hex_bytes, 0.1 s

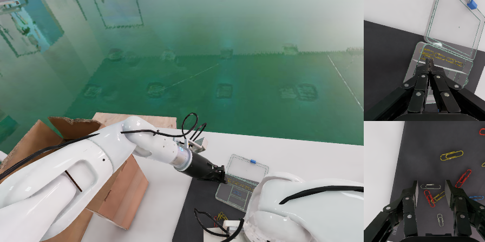R 98 691 68, -1 100 -1, 5 1 100, 40. L 78 677 275, 57 82 4, 82 -57 -3, 0. Camera 713, -9 76 65, 99 12 0

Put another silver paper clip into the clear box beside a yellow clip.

7FE7FE80E80080080094E800800800800800800FFF
